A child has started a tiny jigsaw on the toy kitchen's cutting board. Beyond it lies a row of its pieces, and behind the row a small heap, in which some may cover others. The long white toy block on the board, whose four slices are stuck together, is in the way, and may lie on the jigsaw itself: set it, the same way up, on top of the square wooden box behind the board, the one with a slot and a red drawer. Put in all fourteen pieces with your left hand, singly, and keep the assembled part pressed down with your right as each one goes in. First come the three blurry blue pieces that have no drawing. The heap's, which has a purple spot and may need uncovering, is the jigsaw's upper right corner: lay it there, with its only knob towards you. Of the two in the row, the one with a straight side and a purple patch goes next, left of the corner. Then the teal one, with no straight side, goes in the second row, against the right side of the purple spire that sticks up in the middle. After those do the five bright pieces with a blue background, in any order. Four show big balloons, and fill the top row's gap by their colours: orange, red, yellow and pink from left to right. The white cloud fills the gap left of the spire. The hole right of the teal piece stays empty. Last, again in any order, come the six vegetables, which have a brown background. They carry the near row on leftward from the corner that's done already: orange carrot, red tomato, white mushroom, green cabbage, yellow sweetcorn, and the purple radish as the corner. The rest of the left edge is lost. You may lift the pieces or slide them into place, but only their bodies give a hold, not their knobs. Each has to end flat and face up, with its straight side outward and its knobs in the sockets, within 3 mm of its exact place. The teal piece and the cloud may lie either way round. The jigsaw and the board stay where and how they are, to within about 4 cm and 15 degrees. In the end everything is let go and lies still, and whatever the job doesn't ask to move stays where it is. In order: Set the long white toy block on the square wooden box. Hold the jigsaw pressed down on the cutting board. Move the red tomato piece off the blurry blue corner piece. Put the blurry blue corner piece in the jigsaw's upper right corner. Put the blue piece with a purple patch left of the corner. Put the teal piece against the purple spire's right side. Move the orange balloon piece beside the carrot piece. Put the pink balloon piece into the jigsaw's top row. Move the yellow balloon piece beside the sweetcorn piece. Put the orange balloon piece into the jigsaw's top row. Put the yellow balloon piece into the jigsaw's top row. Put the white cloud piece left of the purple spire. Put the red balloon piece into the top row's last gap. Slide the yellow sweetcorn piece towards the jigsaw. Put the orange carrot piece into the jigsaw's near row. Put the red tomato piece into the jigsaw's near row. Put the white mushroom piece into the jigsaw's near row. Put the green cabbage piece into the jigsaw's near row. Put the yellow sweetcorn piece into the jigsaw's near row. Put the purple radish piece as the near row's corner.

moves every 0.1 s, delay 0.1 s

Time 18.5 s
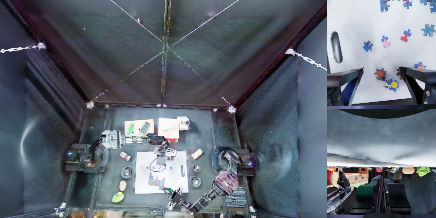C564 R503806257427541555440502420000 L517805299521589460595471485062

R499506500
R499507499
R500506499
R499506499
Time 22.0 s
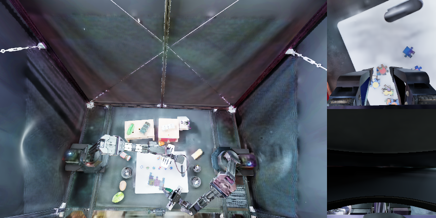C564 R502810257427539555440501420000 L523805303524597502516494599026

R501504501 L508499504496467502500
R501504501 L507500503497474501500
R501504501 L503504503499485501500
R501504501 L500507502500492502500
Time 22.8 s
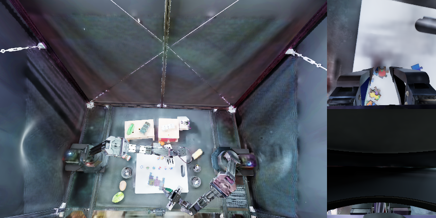C564 R502810257427539555440501420000 L523810304516599505477498597026

R501504501
R501505501
R501504501
R501504501
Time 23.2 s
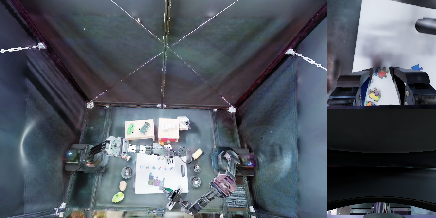C564 R502810257427539555440501420000 L523810304516599506477498597026

R501504501
R501504501
R501504501
R501504501
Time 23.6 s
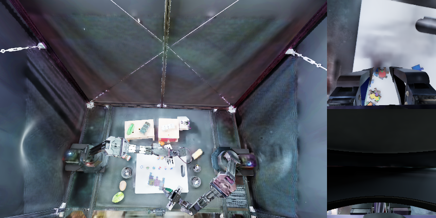C564 R502810257427539555440501420000 L523810304516598506477497597026

R501504501
R501504501
R501505501
R501504501
R501504501 L499502500500500502500
R501504501 L498505500
R501504501 L499505500
R501504501 L500506500500500501500
R501505501 L498512500500500502500
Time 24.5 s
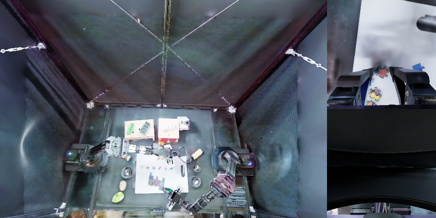C564 R502810257427539555440501420000 L522811304515599507477497597026

R501505501 L497517500500500503500
R501504501 L498515500
R501504501 L498514500
R501504501 L498514501
R501505501 L498514501
R502504501 L498514500
R501504501 L498514500
R501504501 L498514500
R501504501 L498514501
R501504501 L499506501499500502500
R501504501 L501498501499500501500
R501504501 L500500500
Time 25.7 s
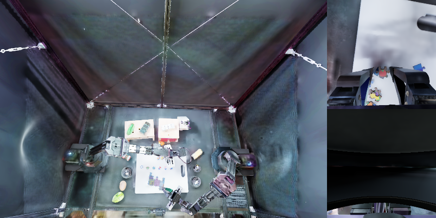C564 R502810257427539555440501420000 L522811304515599507477497597026

R501504501 L501501501
R501505501 L501506501
R501504501 L499510501500500502500
R501504501 L500509501
R501504501 L499509501
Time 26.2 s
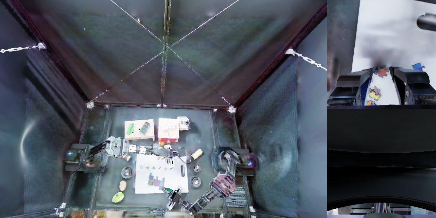C564 R502810257427539555440501420000 L522811304514599506477497597026

R501504501 L500509501
R501505501 L499509501
R501504501 L499509501
R501504501 L499509501
R501504501 L499509501
R501504501 L499509501
R502504501 L499509502
R501504501 L499509502500500501482
R501504501 L499509501500500501482
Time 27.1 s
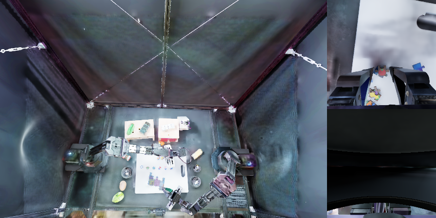C564 R502810257427539555440501420000 L522811304514599506477497597023

R501504501 L499509500499500502490
R501504501 L498509500499500502492
R502505501 L499509500499500502492
R501504501 L499509500500500502492
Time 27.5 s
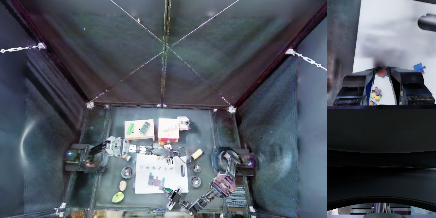C564 R502810257427539555440501420000 L522811305514599507478497597016

R501504501 L498509500
R501504501 L498509500
R501504501 L498509500
R501504501 L498509500
R501505501 L498509500
R502504501 L498509500
R501505501 L498509500
R501505501 L498509500
R501504501 L498509500
R502504501 L498509500499500502514
R501504501 L498509500499500502506
R501504501 L498509500
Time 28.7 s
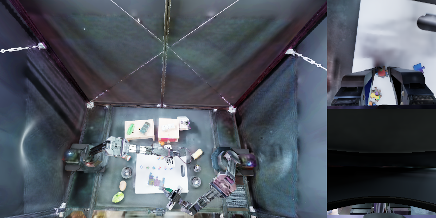C564 R502810257427539555440502420000 L522811304514599506478497597024

R501504501 L498509502
R502504501 L498509502
R502504500 L498509502
R501504501 L498509502
R501504501 L498509501
R502504502 L498509501
R501504501 L498509502
R502504501 L498509502
R502504502 L498509502
R501504501 L498509501
R501504501 L498509502
R502504501 L498509501
R501504501 L499505502500500501500
R501504501 L500502502
R502504500 L504497503500499500500
R502504501 L509490504500499498500
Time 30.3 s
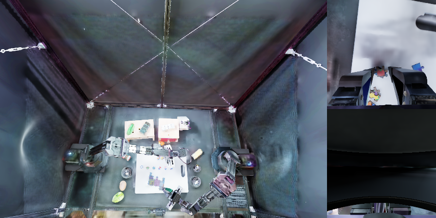C564 R502810257427539555440502420000 L522811304514599506478497597022

R501504501 L521485510500498498500
R502504501 L531482516500497498500
R502504501 L533488521500496500500
R501505501 L533493524499496501500
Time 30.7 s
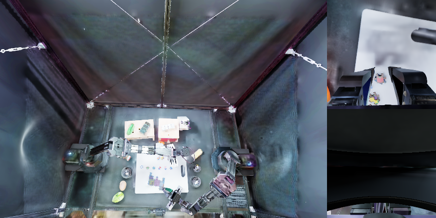C564 R502810257427539555440502420000 L529807305515599507477497597022

R501504501 L524496519499496501500
R501504501 L516496515
R501504501 L509496509
R501504501 L505498506
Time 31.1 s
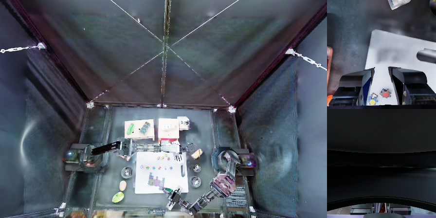C564 R502810257427539555440502420000 L536806310513599507474497596022

R502504500 L503498506
R501504501 L503498506
R501504501 L503498506
R501504501 L503498506
R501504501 L502499505
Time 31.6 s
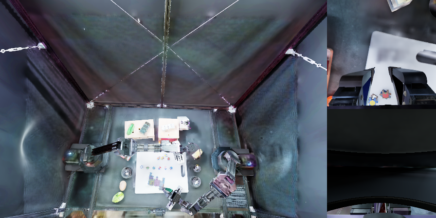C564 R502810257427539555440502420000 L536805310513599507473497596022

R501504501 L502499504
R501504501 L501499502
R501504501
R501504501
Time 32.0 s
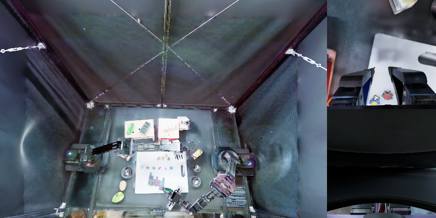C564 R502810257427539555440502420000 L537805311514599506473498596022

R501504501
R501504501 L498498498
R501504501 L496497497500500499500
R501504501 L489493492500500497500
R501504501 L482486487500499495500
R502504501 L478488483500499494500
R501504501 L476496479500500495500
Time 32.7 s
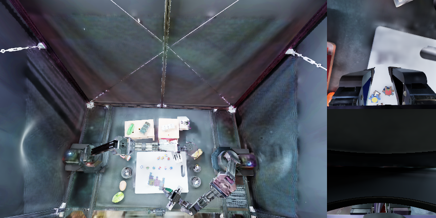C564 R502810257427539555440502420000 L533805310516599507471498596022

R502504502 L478505482500500499500
R502504502 L481509487
R502504502 L487507492501500502500
R502504502 L491503495
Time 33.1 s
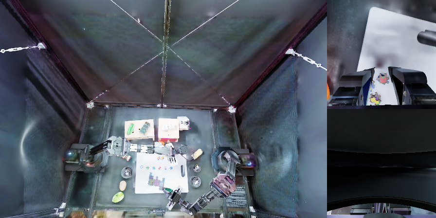C564 R502810257427539555440502420000 L526808306517598507471498596022

R502504501 L494500495
R502504501 L495500495
R501504501 L497498494
R501504501 L498496494
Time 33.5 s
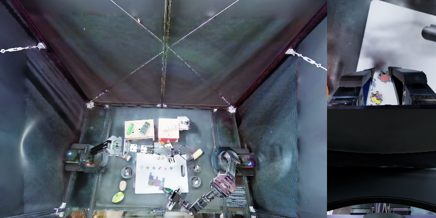C564 R502810257427539555440502420000 L525810306515599507471497596022

R501504501 L498495495
R501504501 L498495495
R501504501 L498495495
R502504500 L498496495
R501504501 L499497497
R501504501
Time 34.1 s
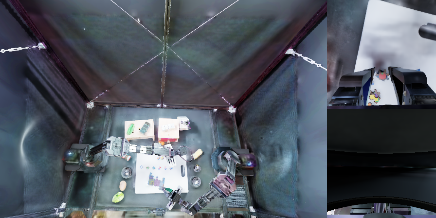C564 R502810257427539555440502420000 L524809305516598507471497596022

R501504501
R501504501
R501504501 L499503501500500501500
R501504501 L498506501500500502500
R501504501 L497508501
R501504501 L497509501500500503500
R501504501 L497513501500500503500
R501504501 L496517501500500504500
R501504501 L497516501500500503500
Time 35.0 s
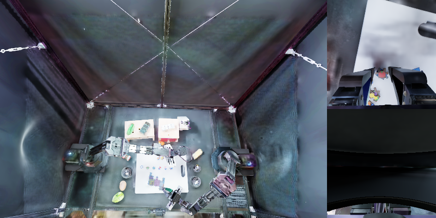C564 R502810257427539555440502420000 L523810305515599507471497596022

R502504500 L497513501
R501504501 L498511501
R501504501 L497512501
R501504501 L497511501
R501504501 L498511501
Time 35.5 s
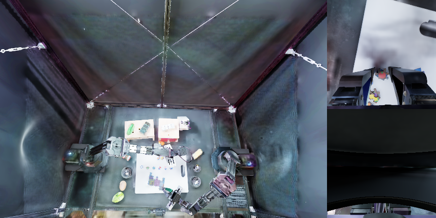C564 R502810257427539555440502420000 L523811305514599507471497596022

R501504501 L498509501
R501504501 L498509500
R501504501 L498509500500500502486
R501504501 L498509500500500502486
